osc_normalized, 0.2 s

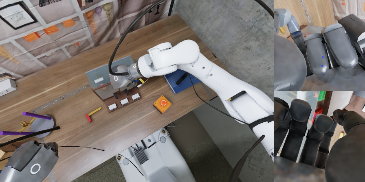R 586 -40 210, 28 -19 -94, -56 -83 0, 0, tips -38 -155 231, -40 -161 231, -11 -127 172, 11 -127 167, 23 -134 139. L 453 296 334, 61 43 -67, 57 -82 -1, 0, tips -61 160 214, -64 167 216, -32 148 128, -13 151 125, 2 166 111. Camera 351 12 776, 29 -16 -94, -47 -88 0

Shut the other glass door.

[0.029, 0.003, 0.003, 0.002, 0.002, 0.021, 1.00, 0.000, 0.000, 0.000, 0.000, 0.000, 0.000, 0.000, 0.000, 0.000, 0.000, 0.000, 0.000, 0.000, 0.000, 0.000, 0.000, 0.000, 0.000, 0.000, 0.000, 0.000, 1.00, 0.000, 0.000, 0.000, 0.000, 0.000, 0.000, 0.000, 0.000, 0.000, 0.000, 0.000, 0.000, 0.000, 0.000, 0.000]
